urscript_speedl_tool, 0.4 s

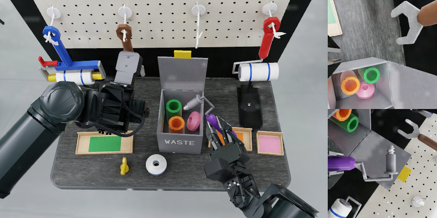R 105 674 356, -25 1 97, 79 -57 21, 22. L -97 652 388, 17 88 45, 96 -5 -26, 13. Camera 865, -5 85 52, 100 5 0

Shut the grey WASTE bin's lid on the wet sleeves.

speedl(in_tool([-0.018, -0.018, -0.078, -0.21, 0.16, 1.21]), a=5) # right
rq_move(255) # right
speedl(in_tool([0.179, 0.063, -0.075, -0.13, 0.57, 0.18]), a=5) # left
rq_move(251) # left
